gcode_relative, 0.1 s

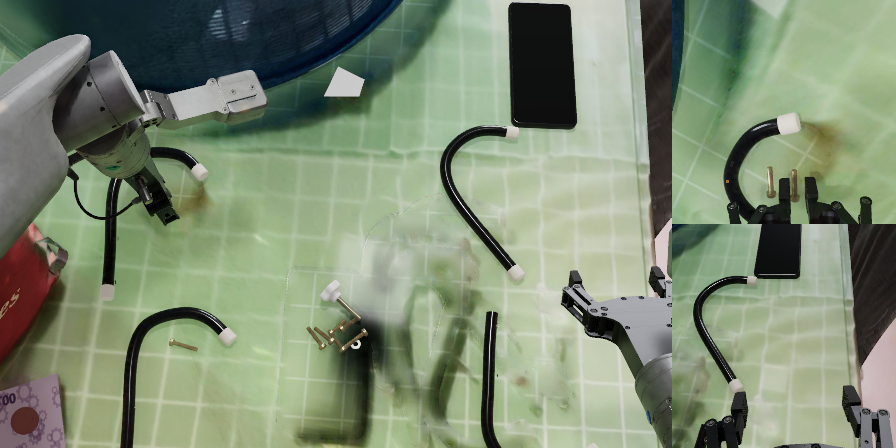R 462 -223 115, 81 11 -58, 12 -99 -2, 70. L 574 245 30, 17 -6 -98, -86 -50 -12, 11. Camera 148 25 965, 39 2 -92, 6 -100 0

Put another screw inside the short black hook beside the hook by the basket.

T2 G91 G1 X-11.5 Y-16.6 Z7.2 A0.2 B0.8 C0.8 S10.9
